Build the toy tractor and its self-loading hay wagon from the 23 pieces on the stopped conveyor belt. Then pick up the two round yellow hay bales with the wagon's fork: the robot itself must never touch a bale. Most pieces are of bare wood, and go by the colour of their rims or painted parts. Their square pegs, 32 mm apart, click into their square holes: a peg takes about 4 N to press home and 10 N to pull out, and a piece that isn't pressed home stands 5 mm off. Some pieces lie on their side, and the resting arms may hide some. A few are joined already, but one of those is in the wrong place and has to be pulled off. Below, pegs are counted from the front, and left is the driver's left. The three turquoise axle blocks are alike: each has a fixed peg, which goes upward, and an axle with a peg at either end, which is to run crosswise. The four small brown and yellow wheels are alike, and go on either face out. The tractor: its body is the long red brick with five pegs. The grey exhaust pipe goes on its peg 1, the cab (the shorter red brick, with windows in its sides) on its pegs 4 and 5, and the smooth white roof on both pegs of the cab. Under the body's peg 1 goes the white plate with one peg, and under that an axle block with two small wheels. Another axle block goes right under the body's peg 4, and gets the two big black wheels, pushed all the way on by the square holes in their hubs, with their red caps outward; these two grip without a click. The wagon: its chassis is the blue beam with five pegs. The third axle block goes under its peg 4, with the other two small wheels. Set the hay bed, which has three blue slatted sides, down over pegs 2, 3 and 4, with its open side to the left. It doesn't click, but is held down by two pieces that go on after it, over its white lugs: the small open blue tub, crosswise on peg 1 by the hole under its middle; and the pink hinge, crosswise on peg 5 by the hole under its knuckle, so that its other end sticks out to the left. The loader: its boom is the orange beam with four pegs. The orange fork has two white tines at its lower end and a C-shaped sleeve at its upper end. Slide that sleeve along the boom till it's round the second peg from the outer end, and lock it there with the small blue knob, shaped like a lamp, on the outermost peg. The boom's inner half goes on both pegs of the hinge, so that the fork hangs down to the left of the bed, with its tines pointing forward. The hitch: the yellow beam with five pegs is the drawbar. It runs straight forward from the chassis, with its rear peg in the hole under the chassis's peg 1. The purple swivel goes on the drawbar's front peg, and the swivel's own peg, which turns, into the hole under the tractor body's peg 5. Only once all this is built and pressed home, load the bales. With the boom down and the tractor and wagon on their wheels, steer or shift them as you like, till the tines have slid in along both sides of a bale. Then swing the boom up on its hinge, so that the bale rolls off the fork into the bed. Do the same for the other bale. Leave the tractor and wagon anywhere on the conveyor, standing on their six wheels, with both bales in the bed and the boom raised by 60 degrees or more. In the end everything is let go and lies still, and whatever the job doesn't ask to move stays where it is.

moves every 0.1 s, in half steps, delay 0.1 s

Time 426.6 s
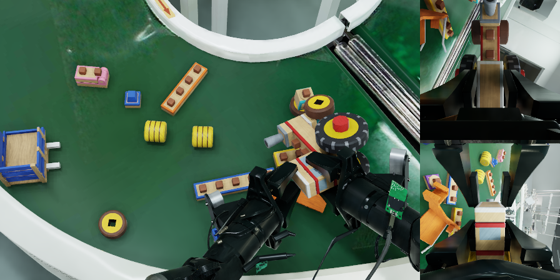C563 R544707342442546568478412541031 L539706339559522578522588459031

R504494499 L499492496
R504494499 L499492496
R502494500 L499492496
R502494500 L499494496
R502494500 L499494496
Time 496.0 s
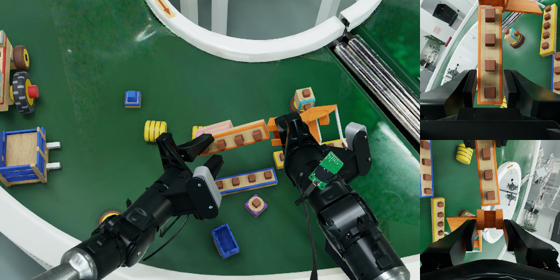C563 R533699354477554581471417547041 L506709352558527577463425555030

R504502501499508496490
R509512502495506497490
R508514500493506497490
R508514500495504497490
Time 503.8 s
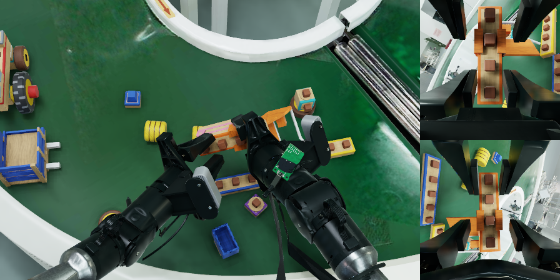C563 R517706354465560572465421550060 L507709352559527576463425555031

hold
R510488481
R519476463
R534470456493502504500
R544466458483502508500
R557472449470494514500 L491486508508502498490
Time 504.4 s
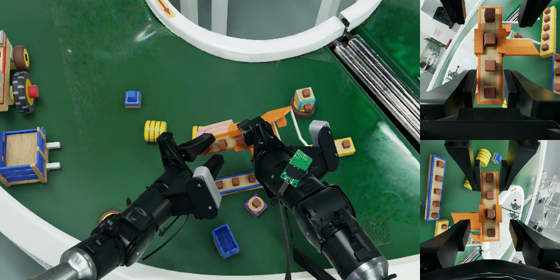C563 R520702350465561571466421551060 L507709352559527576463425555031

R562478434461488520500 L485472515516504497490
R546476417465472530500 L480458514523510493490
R527472405471460539500 L482448510527516492490
R503476416483454544500 L487452495527524490490
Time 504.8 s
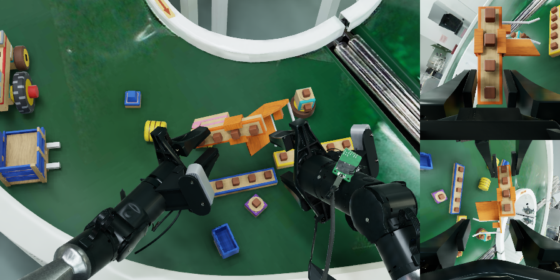C563 R531697340454568557471428563060 L504705355561521576465421550031

R487480427492454549500 L492456481523530491490
R479486455500462549500 L495470466514536491490
R477486476506470548500 L495482456507538494490
R478488490505478544500 L495498448499536496490
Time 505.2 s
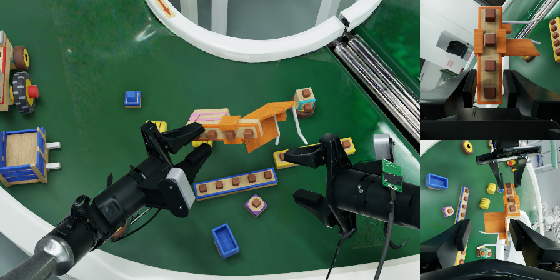C563 R534693332431557545474423558060 L503701353574511566472415546031

R477492499504484538500 L493508448494534499490
R478498494498486529500 L491514455490526500490
R477498488493488524500 L490516459485522499490
R479496486492490520500 L489510478487510497490
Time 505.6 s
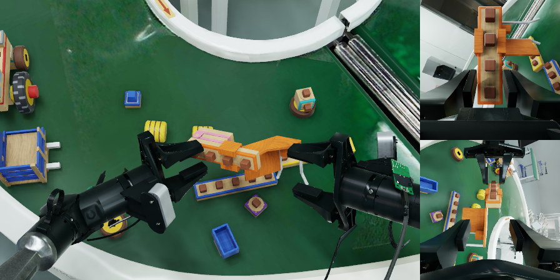C563 R534692334424546545481417552060 L502703344587514548485415551031

R478496484490490519500 L491504496491500494490
R478498484490490519500 L491498508493492493490
R478498484490490519500 L491498514493490493490
R480496484491492516500 L491498514493490493490
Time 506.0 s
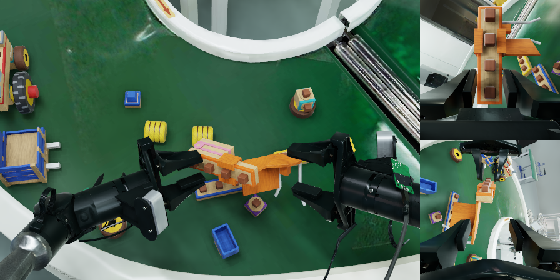C563 R533692334422545545482417552060 L502704340589515542489416553031

R485494487495494513500 L491498514493490493490
R490494492498496509500 L491498514493490493490
R495496495 L492498512495492495490
R497498496 L494500509498494498490
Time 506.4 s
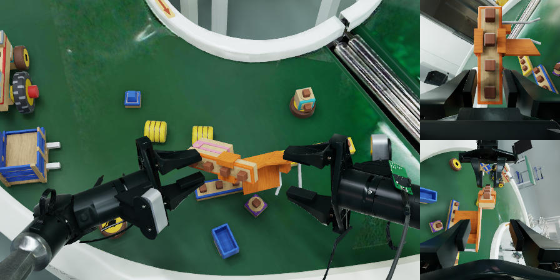C563 R531692333419541541486417554060 L502703341589514544486417555031

L497502505
hold
hold
hold
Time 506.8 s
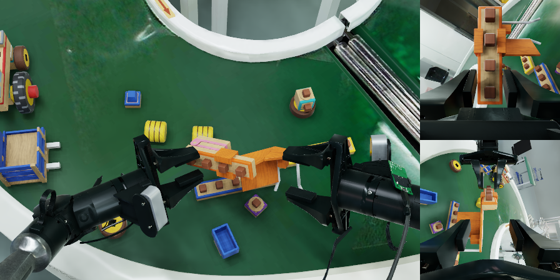C563 R531692332418541541486417554060 L501703342588514546484418555031

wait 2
R481504506500496500500
R460510514500492500500
R450516523500490502500
R450514527502492502500
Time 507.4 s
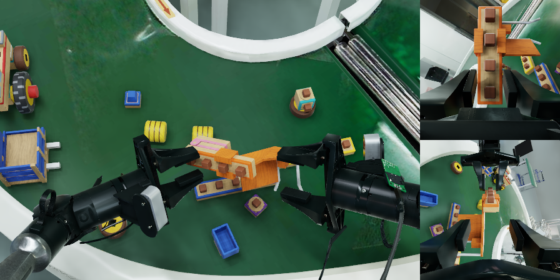C563 R528694333417541538485418555060 L501703342588514546484418555031

R455512528
R459508529
R462504524506502499500
R466500521506502499500
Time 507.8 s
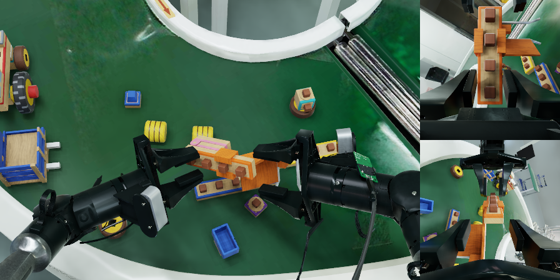C563 R520698336416541534483419556060 L501703342588514546485418555031

R480500521
R490502522504504501500
R497496517
R498490511
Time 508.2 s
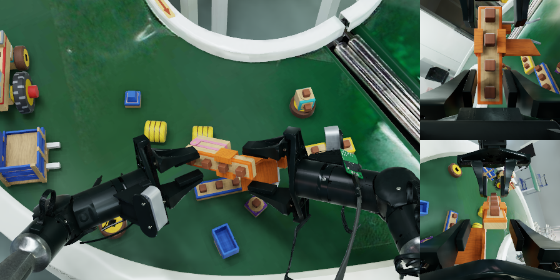C563 R517701339416541535484419556060 L501703342588514546485418555031

R499486506
R499486504
R498486502506502499460
R498488502504502499460
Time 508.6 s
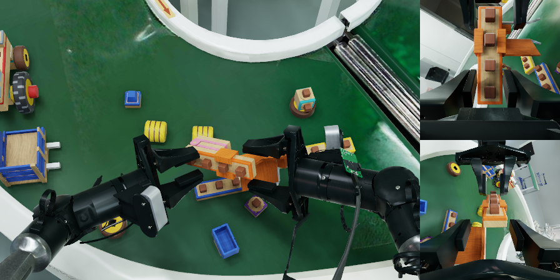C563 R517701340416541536485419556053 L501703342588514546485418555031

R498488500504500499460
R500492498502500498468 L500496502
R500492498502500498468
R500494498502500500468
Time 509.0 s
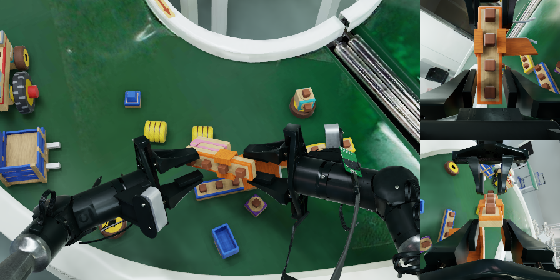C563 R517701340416541537485418556033 L501704342588515546485418555031

R500496498
hold
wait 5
R500500498500498500517
R500500498500498500517
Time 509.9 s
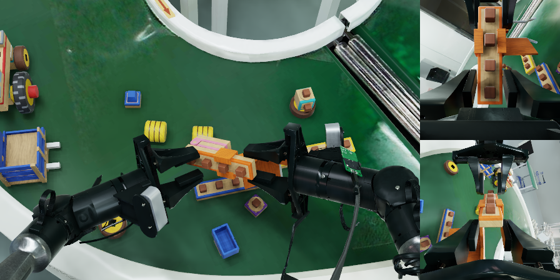C563 R517700340417541537485418555034 L501703342588514546485417554031

R500500498500498500514
hold
R498504500
R498504500
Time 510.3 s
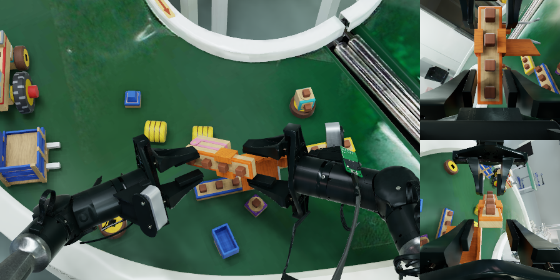C563 R517699340416540537484417553049 L501703342588514546484418556031

R500504500
R500504502
R500504502
R500504502
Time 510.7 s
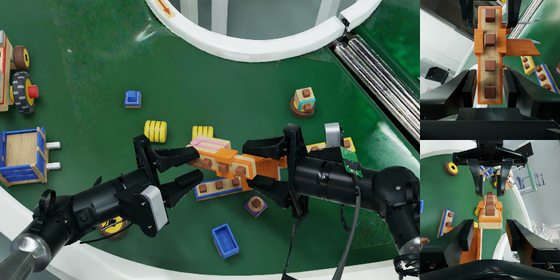C563 R517699340416540537484418554049 L501703342588514546484418555031

R500504502
hold
hold
hold
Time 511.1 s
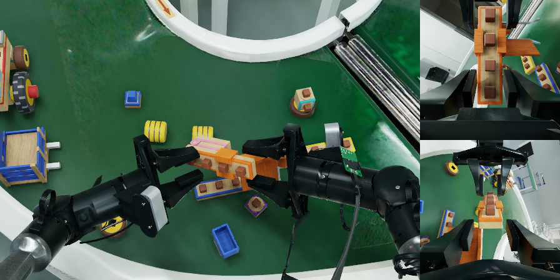C563 R517700340416540537484418555049 L501703342588514546485418555031

hold
R504498497
R507496494
R505494493
R505492493502500500500
R503492493
R503494493
R503496493502500500460
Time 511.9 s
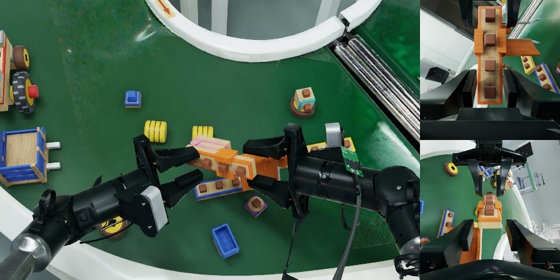C563 R517699340416540537485418555049 L501703342588514546485418555031

R503498495502500500460
R503498495502500498466
R503496495502500500470
R502498498502500500470
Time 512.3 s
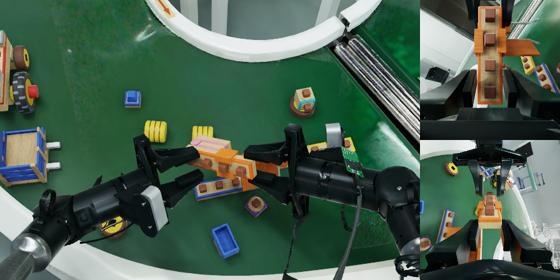C563 R517699339416540537485418555031 L501703342588514546485418555031

R502498498502500500470
hold
hold
hold
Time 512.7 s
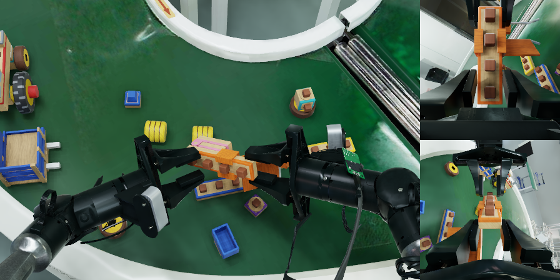C563 R517699339416540537485418555031 L501703342588514545485418555031

hold
L498502500500500500522
L498502500500500500522
L498502500500500500518
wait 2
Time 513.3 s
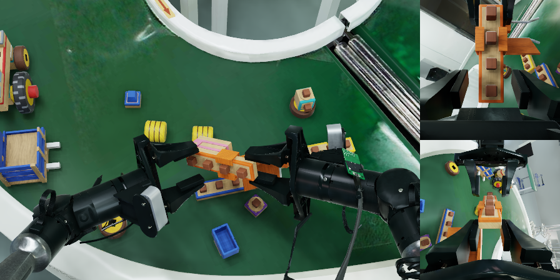C563 R517699339416540537484417553031 L501703342588514546485418555051

hold
hold
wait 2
L480498490
L457496480498498500500
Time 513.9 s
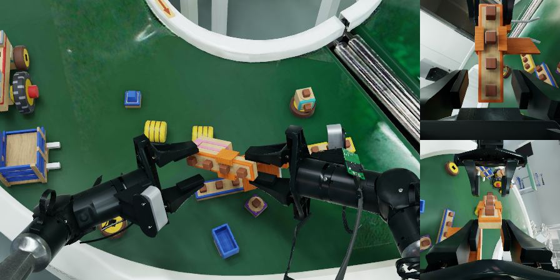C563 R517699339416540537484417554031 L501703342588514546485418555051

R500504498495502497490 L448492496496490501500
R502510498493502495490 L453484518494484501500
R505524495481506488490 L454478565489468498500
R509534492471510479490 L450476604485454499500
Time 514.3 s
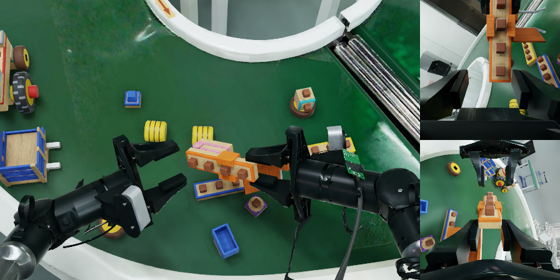C563 R518700338417543536484420558031 L493702343585515551481419556051

R517542494464518473490 L438474627481442496500
R528546498463526467490 L433478632474438491500
R541544510464538465490 L431488622469438486500
R553538520468546464490 L429492611468438482500
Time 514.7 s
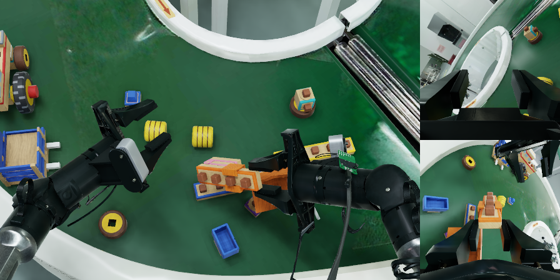C563 R521707336428562532479437575031 L483699362566520572462426555051

R561524530479552466490 L428502597467440480500
R568514541487556468490 L430506586467440480500
R565502548496554472490 L433514573465444481505
R562490551505550474490 L438518564465446481505
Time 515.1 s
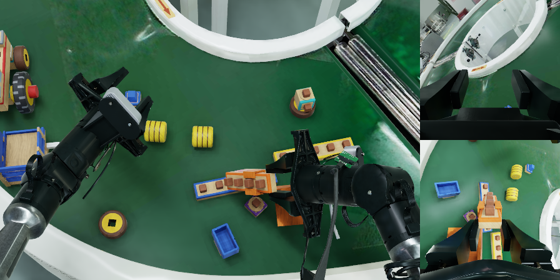C563 R529713337450579534490455589031 L471701379541530586436442550052

R553484550510542480490 L443522553465448481500
R547482548515536483490 L450526543465450481500
R533482542516524489490 L458532533463452481500
R522484536516512490490 L463534528463454481500
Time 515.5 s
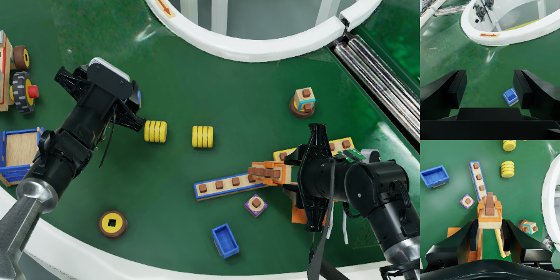C563 R536713340466585540506459591031 L461710389518547587415463538055

R513480534519504492490 L473538520461456481500
R511482532519502492490 L482538514462458483500
R511482532519502492490 L495538507460462484500
R511482532519502492490 L505536503460466486500
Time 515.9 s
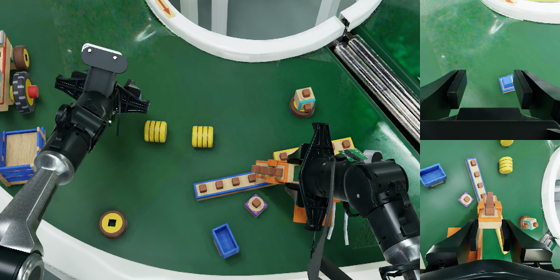C563 R537712341468585541508459591031 L458722392504566575403485519055

R510484531517502494490 L514526497465472487500
R507486525514502497490 L517520492467476488500
R503490516508502498490 L518508490474484493500
R502494508 L516500489477488497500
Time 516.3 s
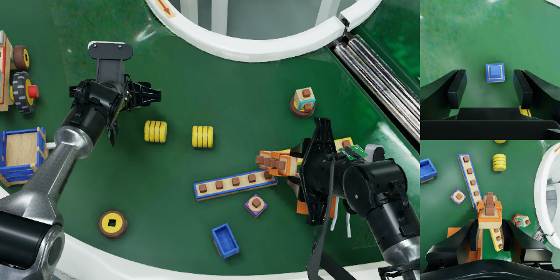C563 R538711344470583546507454588031 L462733393502582557400500503055

R501498504 L506482491488494502500
L496470493497498507500
L489462494504502509500
L487458495506502511500
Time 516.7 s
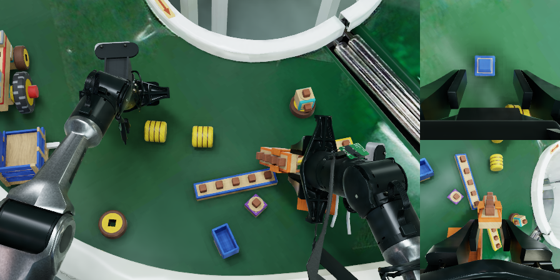C563 R538710345471583548508452588031 L465737392503587549400505498055

L485458495506504511500
L485458495506504511500
L487460497506504509500
L489468498506502507500
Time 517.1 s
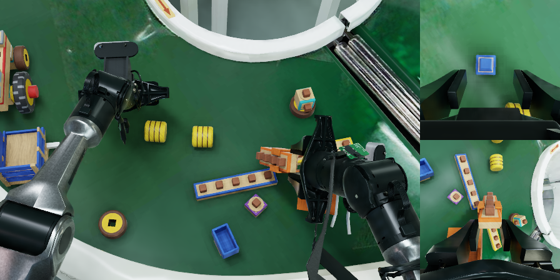C563 R538710345471583548508452588031 L464735392502587549400504498055

L494482499503502505500
L496494499
hold
hold
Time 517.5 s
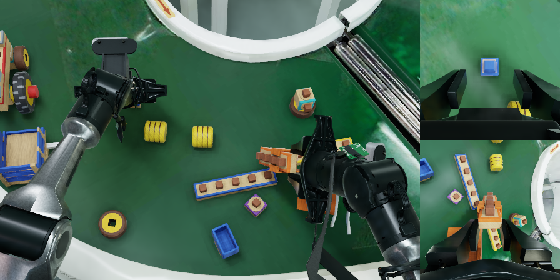C563 R538710345471583548508452588031 L463732392501586551400501499055

hold
L495516515
L492534528502498500500
L490556529500498500500
L491574524498498500500
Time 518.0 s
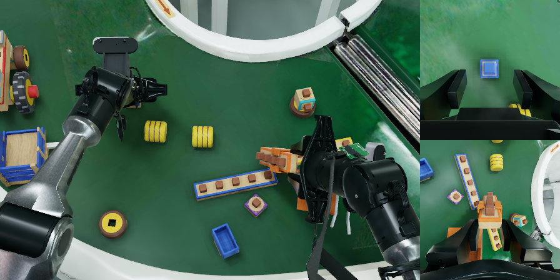C563 R538710345471583548508452588031 L463734393500586551400501499055

L492570520
L493564514
L500546510
L506530509
